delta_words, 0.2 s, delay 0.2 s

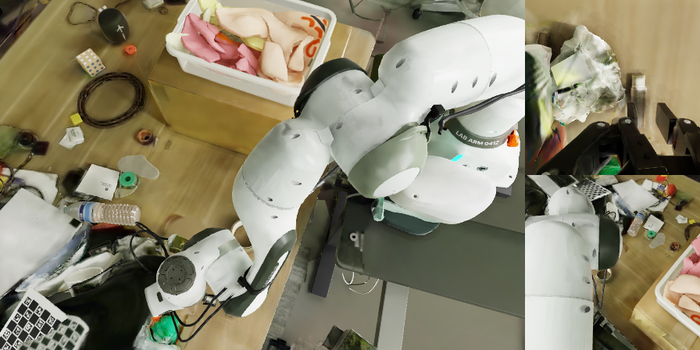R -178 1010 84, -6 100 -2, 94 5 -34, 25. Camera 1033, 0 92 39, 100 0 0

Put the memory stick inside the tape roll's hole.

R left 8 down 9 near 5 tipnear 1 tipleft 1 open 1
